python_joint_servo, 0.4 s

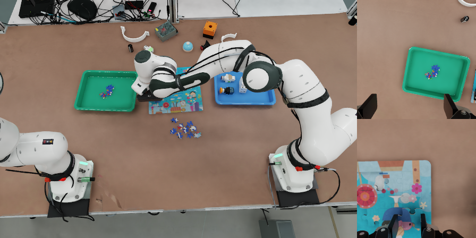R joints 35 67 42 -65 -44 116 -102, 370 137 27, 0 0 -100, -2 100 0, 33. L joints 3 -3 -9 -91 2 87 -12, 530 491 506, 0 4 -100, 10 -99 -4, 90. Camera -233 9 1076, 41 0 -91, -4 -100 -1
right.servo_j([0.610, 1.163, 0.739, -1.139, -0.762, 2.027, -1.787])
right.gripper.move(0.033)
left.servo_j([0.048, -0.059, -0.149, -1.580, 0.043, 1.522, -0.201])
left.gripper.move(0.090)

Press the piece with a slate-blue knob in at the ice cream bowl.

right.servo_j([0.615, 1.183, 0.735, -1.116, -0.765, 2.027, -1.816])
right.gripper.move(0.023)
